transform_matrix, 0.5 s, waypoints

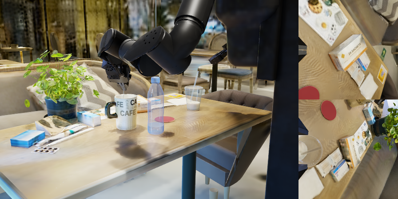R 287 -237 240, 57 57 -59, 70 -71 0, 43. L 404 221 163, 44 -63 -64, -82 -57 0, 1. Camera -578 1040 402, 70 -68 -23, -70 -71 0
right matrix: 0.419 0.704 0.574 0.287 0.411 -0.711 0.571 -0.237 0.810 -0.003 -0.587 0.240; gripper: 0.043
left matrix: 0.368 -0.818 0.442 0.404 -0.525 -0.575 -0.627 0.221 0.767 -0.001 -0.641 0.163; gripper: 0.001

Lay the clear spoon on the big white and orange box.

right matrix: 0.418 0.703 0.575 0.287 0.411 -0.711 0.570 -0.237 0.810 -0.002 -0.587 0.240
left matrix: 0.352 -0.835 0.423 0.405 -0.537 -0.550 -0.639 0.216 0.766 -0.002 -0.643 0.186; gripper: 0.000
